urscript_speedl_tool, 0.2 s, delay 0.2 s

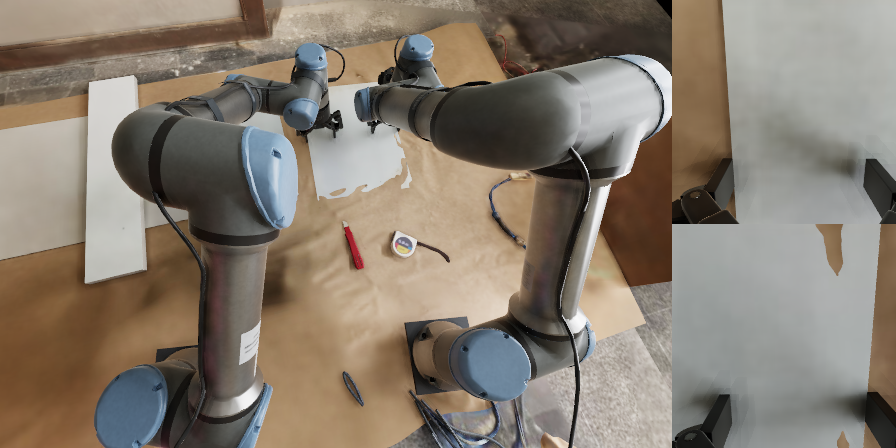R 202 804 643, -7 100 -1, 98 7 17, 87. L -18 804 604, 7 100 1, 98 -7 18, 88. Camera 807, 4 94 35, 100 -4 0

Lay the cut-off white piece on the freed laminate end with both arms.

speedl(in_tool([-0.002, -0.002, -0.029, 0.00, 0.00, 0.00]), a=5) # right
rq_move(0) # right
speedl(in_tool([-0.001, 0.000, -0.030, 0.00, 0.00, 0.00]), a=5) # left
rq_move(1) # left
